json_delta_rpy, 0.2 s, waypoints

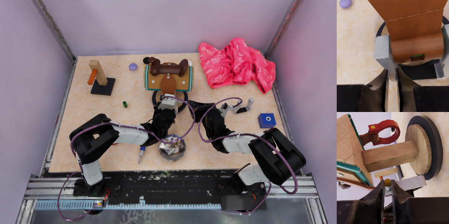R 340 -105 135, 93 26 -25, -25 -1 -97, 11. L 349 32 79, 96 -2 -29, -9 -97 -23, 9. Camera -161 -26 951, 49 2 -87, 0 -100 -3

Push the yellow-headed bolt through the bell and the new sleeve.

{"right": {"position": {"x": 1.7, "y": 11.3, "z": -1.2}, "rotation": {"roll": 0.1, "pitch": 0.2, "yaw": 0.0}, "grip": 0.00}, "left": {"grip": 0.00}}
